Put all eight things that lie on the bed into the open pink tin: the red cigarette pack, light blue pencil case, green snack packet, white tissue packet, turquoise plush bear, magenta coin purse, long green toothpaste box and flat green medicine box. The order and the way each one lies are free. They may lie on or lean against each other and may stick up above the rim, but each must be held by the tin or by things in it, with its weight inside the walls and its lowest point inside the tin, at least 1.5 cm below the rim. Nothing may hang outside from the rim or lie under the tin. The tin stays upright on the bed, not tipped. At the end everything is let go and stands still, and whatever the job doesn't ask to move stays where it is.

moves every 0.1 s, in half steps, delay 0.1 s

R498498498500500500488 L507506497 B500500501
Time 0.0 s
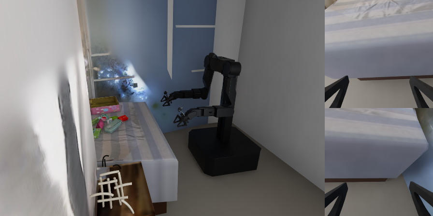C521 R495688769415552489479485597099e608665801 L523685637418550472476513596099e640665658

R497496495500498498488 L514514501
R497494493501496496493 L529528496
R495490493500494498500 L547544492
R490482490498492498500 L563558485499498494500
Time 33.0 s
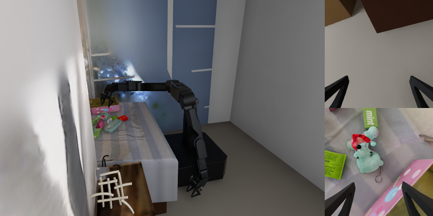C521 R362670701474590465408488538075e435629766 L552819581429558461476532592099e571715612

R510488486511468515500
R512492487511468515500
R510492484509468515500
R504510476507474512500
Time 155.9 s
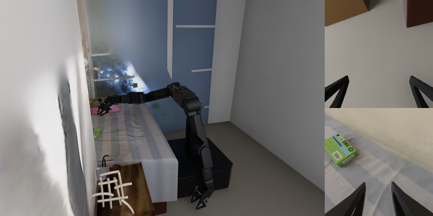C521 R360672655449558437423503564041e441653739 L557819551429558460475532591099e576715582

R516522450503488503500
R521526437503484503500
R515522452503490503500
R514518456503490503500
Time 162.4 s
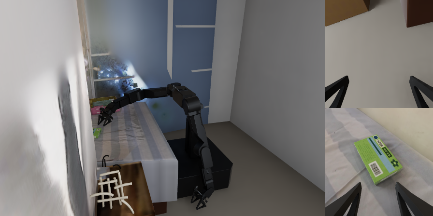C521 R371681625462558428411498545064e435637719 L557819551429558460475532591099e576715582

R474490468498500501526
R480490468499500502514
R478486482499502502505
R476484489
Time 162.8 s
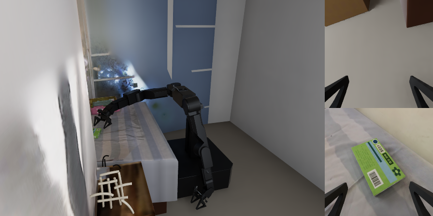C521 R369683619463558427410499544099e435638712 L557819551429558460475532591099e576715582

R476482498497504503500
R484480489
R487482488
R485482488
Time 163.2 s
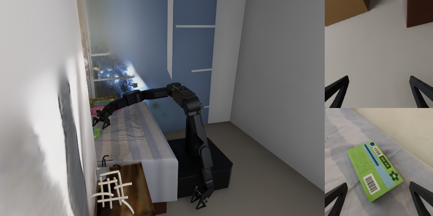C521 R366684618463558427411499545099e435638708 L557819551429558460475532591099e576715582

R488482491
R487480494
R485480494
R486480492
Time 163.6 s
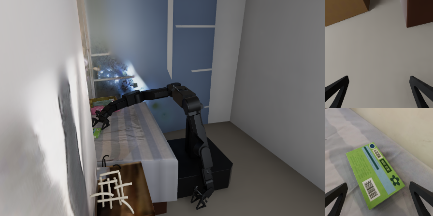C521 R365684616463558427411499545099e436638704 L557819551429558460475532591099e576715582

R488480492
R490480497
R491478502
R491478502
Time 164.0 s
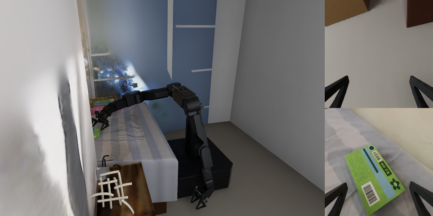C521 R364684615463558427411499545099e436638701 L557819551429558460475532591099e576715582

R494478500
R493478502
R494478500
R494478500
R494478500
R494478500
R494478500
R494478500
R494478500
R494478500
R492482498
R492486498
R491494495
R491498494
R491498495
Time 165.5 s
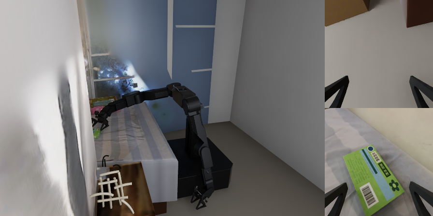C521 R363685615462557427411498545099e436638700 L557819551429558460475532591099e576715582

R492498498501502502500
R492498500
R495500496
R495500495
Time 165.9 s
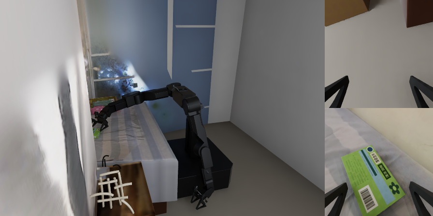C521 R363685614462557427411498545099e436638698 L557819551429558460475532591099e576715582

R495502496
R496504499
R496504501
R498506501
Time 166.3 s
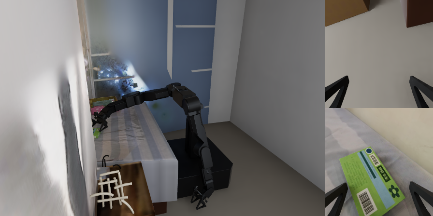C521 R362686613461557428411497546099e437638696 L557819551429558460475532591099e576715582

R498506499
R500504500
hold
hold
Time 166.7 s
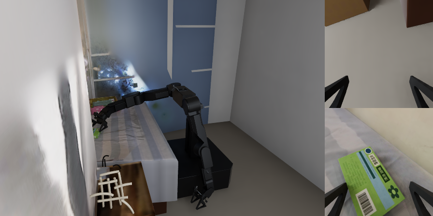C521 R362686613461557428411497546099e437638695 L557819551429558460475532591099e576715582

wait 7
R502506499
R506508500498498499500
R506512500
R503514505
R496512507
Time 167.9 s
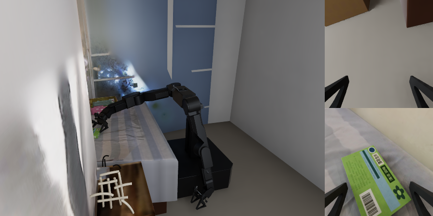C521 R363687612462556427410498544099e437639695 L557819551429558460475532591099e576715582

R496510507
R494508507
R496506505
R494506507
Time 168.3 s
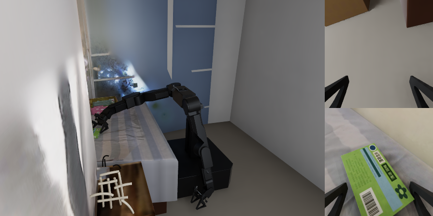C521 R363689612462556426410498544099e437640695 L557819551429558460475532591099e576715582

R495504505
R494502507
R494502507
R495502505
R495502505
R495502505
R494502507
R494502507
R495502505
R496502505
R496502505
R497502503
R497502503
R496502505500502500460
R497500503500502500460
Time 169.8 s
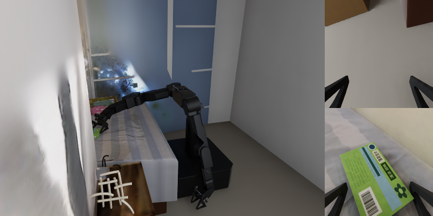C521 R363689612462556426410498544093e437640695 L557819551429558460475532591099e576715582

R497502503500500500460
R499500504500500500460
R497502503500502500460
R497500503500500500460
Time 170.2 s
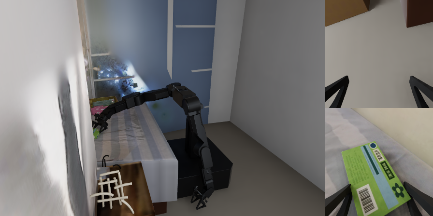C521 R363689612462556426410498544079e437640695 L557819551429558460475532591099e576715582

R497500503
R497500503
R497500503
hold
R497500503
R497500503
R497500503
hold
R497500503
R498492506
R502482509
R507464521500502500490
R508446531499504502490
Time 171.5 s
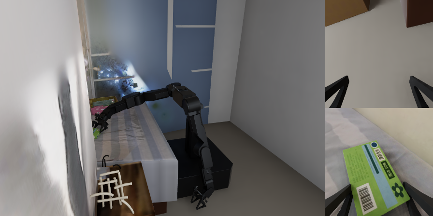C521 R364689613462557427411497545077e437640698 L557819551429558460475532591099e576715582

R508434554498510501490
R512418561495514503490
R518424561495512503490
R521438553496508501490
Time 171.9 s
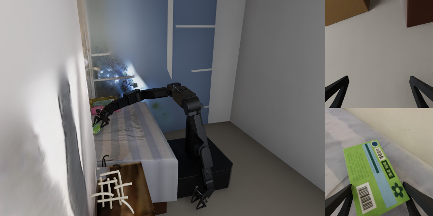C521 R364683627454559434417496555076e435637715 L557819551429558460475532591099e576715582

R519450551496510501490
R512456530496506501490
R511458536496506501490
R503458551496514501490
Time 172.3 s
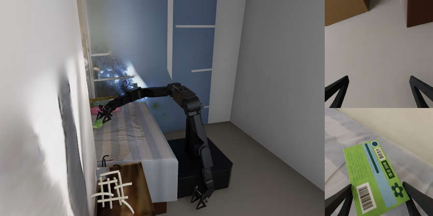C521 R366679638449560438421497562076e437636729 L557819551429558460475532591099e576715582

R507456564496516501490
R501462548497512503490
R505462543498510501490
R506462547498514501490
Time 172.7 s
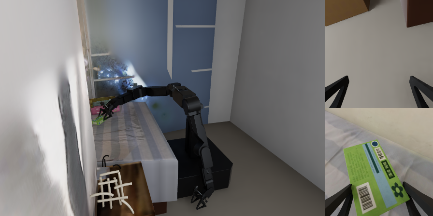C521 R366677650443561445429497570076e439635739 L557819551429558460475532591099e576715582

R508458562496516501490
R500462552496512501490
R502462546495512503490
R503462549498516501490
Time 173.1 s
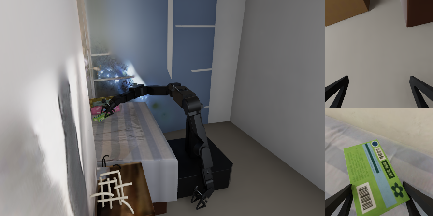C521 R366675662438562452437497578076e442634747 L557819551429558460475532591099e576715582

R508462562498516501490
R501464550495512503490
R501466548496512501490
R502464552498516499490
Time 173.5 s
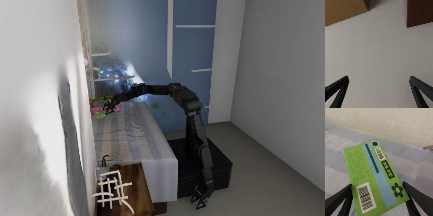C521 R366673674433562460446497584076e445633754 L557819551429558460475532591099e576715582

R506462562498518501490
R501462550495514503490
R501466548496512501490
R502466554498516501490
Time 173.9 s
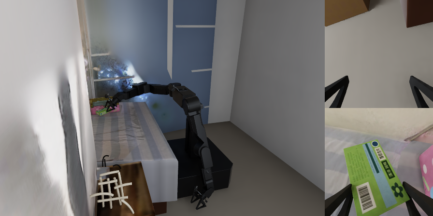C521 R367672685430563467455496589076e448632760 L557819551429558460475532591099e576715582

R503462565498518501490
R500466552498514501490
R499466548496514501490
R502466552496516501490
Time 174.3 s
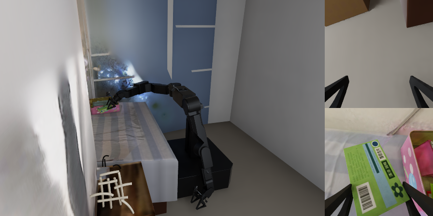C521 R367670697427565477467496594076e452630766 L557819551429558460475532591099e576715582

R503462565495518503490
R500466554497514503490
R501468550498512501490
R502468554498514501490
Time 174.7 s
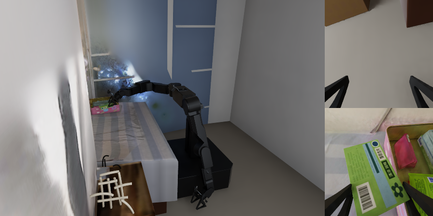C521 R368668709426566485478496597076e456629770 L557819551429558460475532591099e576715582

R502466569498518501490
R499470558497514503490
R500474552497512503490
R501480556496514501490
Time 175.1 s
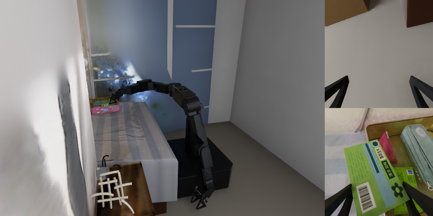C521 R368666720425566493487496599076e460628775 L557819551429558460475532591099e576715582

R501478573496516501490
R499478556496512501490
R499490549498512501490
R496500546495514503490
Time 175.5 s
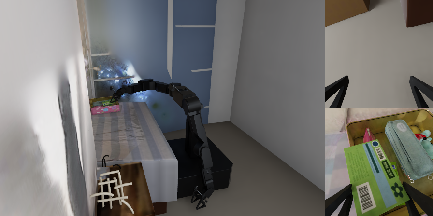C521 R369666731426567499495496600076e464627779 L557819551429558460475532591099e576715582

R497508549496514501490
R499508543498510499490
R499518527498506499490
R498522514
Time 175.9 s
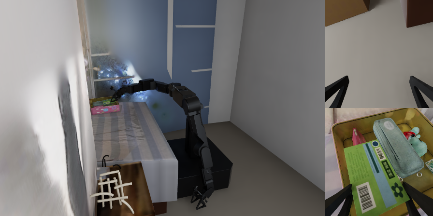C521 R369667738425566503501497600075e465628780 L557819551429558460475532591099e576715582

R501528513
R500518515
R498510514
R499506510
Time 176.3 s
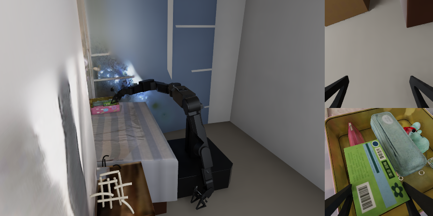C521 R369672739425566504502497600075e465629781 L557819551429558460475532591099e576715582

R498506508
R498508508
R498512508
R498510506
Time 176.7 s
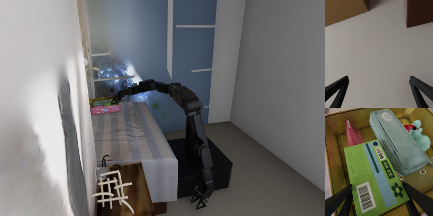C521 R369674740425566504502497600075e466630781 L557819551429558460475532591099e576715582

R498502506
R497496503
R497496503
R497496503
R497496503
R497496503
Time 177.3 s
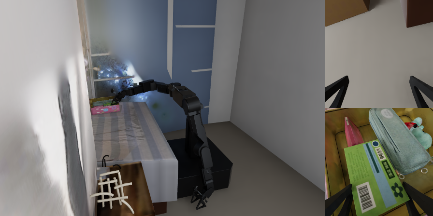C521 R369675740425567504502497600075e465630781 L557819551429558460475532591099e576715582

R497496503
hold
hold
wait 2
R500500500500502500524
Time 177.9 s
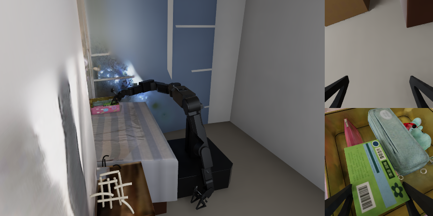C521 R369675740425566504503498600075e466630781 L557819551429558460475532591099e576715582

R500500500500502500524
R501500498500500500521
hold
hold
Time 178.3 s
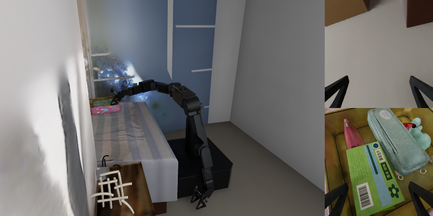C521 R369675740425566504503498600097e466630781 L557819551429558460475532591099e576715582

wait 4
R505494497
R511490499
R524478502
R535466508
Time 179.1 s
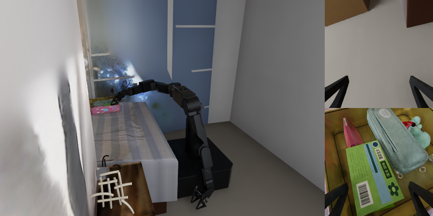C521 R370675741426567504504498600097e467630781 L557819551429558460475532591099e576715582

R547444511
R556436509
R561430506500496506500
R561430504500496506500
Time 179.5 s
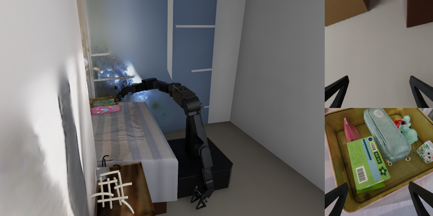C521 R378668743427568505505498600097e472627786 L557819551429558460475532591099e576715582

R553440504501496504500
R541446501501496504500
R529462502
R518472501
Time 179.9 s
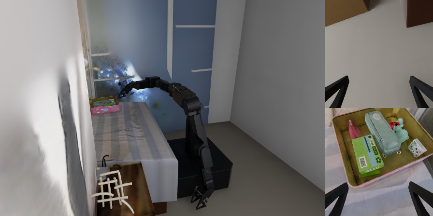C521 R389658745427568504503498600097e481624791 L557819551429558460475532591099e576715582

R510482501
R504486499
R500488500
R500490500
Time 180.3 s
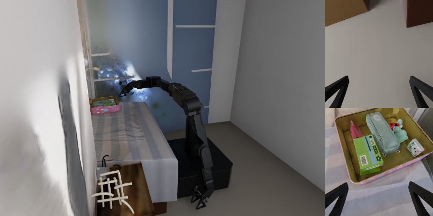C521 R391656745427568503503498600097e482624792 L557819551429558460475532591099e576715582

R500490500
R500490500
R500490500
R500490500
R500492500
R499494502
hold
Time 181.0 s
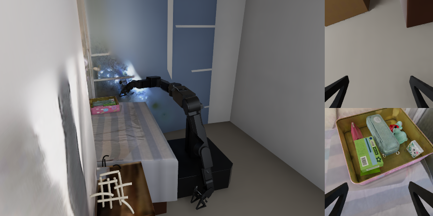C521 R391655745426567503503498600097e482624792 L557819551429558460475532591099e576715582

hold
hold
hold
hold
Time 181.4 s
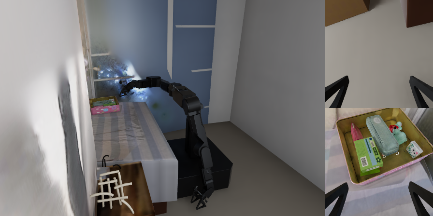C521 R391655745426567503503498600097e483624792 L557819551429558460475532591099e576715582

hold
hold
hold
hold
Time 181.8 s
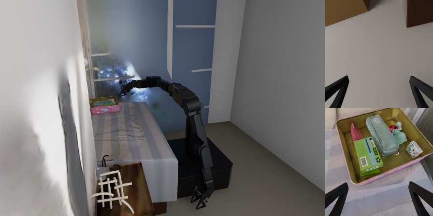C521 R391655745426567504503498600097e483623792 L557819551429558460475532591099e576715582

hold
hold
hold
hold
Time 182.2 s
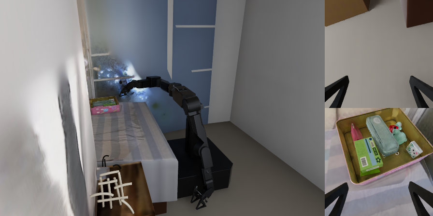C521 R391655745426567504503498600097e483623792 L557819551429558460475532591099e576715582

done
